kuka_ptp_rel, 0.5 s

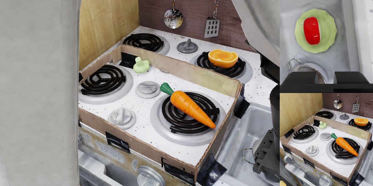R joints -40 103 50 -19 7 59, 263 -195 -34, 16 -28 -95, -97 14 -20, 3. Camera -20 -160 340, 61 45 -65, 55 -83 -7

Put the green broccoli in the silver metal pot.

PTP_REL {A1 0.22, A2 -0.78, A3 1.33, A4 -1.33, A5 0.32, A6 0.25}
GRIP(30.2)
